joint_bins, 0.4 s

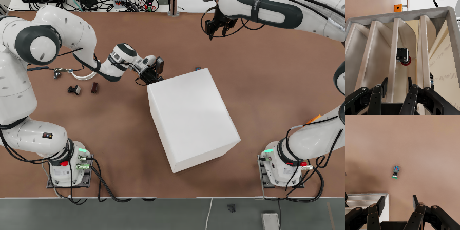R joints 21 4 15 -104 -1 108 17, 472 -182 337, 0 1 -100, 34 -94 -1, 62. L joints -10 32 -28 -123 -71 106 58, 250 24 175, -66 -74 -14, -9 -11 99, 45. Camera -206 27 1063, 37 -1 -93, 0 -100 1

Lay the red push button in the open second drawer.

128 128 128 128 128 128 128 178 139 125 139 134 143 109 123 128
